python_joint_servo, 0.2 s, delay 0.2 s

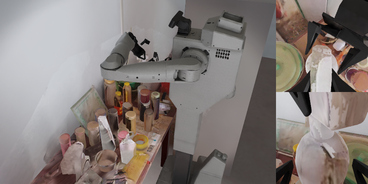R joints 35 -5 -1 147 0 -34 17, 390 -159 356, 92 32 -22, 33 -94 1, 89. L joints 91 26 -90 -106 40 32 66, 407 -148 438, -35 -42 -84, -76 65 -1, 24. Camera -231 1540 1373, 31 -77 -56, -93 -37 0
right.servo_j([0.606, -0.087, -0.011, 2.562, -0.003, -0.596, 0.297])
right.gripper.move(0.089)
left.servo_j([1.580, 0.462, -1.577, -1.846, 0.691, 0.551, 1.151])
left.gripper.move(0.024)

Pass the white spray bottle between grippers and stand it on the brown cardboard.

right.servo_j([0.574, -0.083, 0.007, 2.541, 0.005, -0.607, 0.285])
right.gripper.move(0.087)
left.gripper.move(0.008)
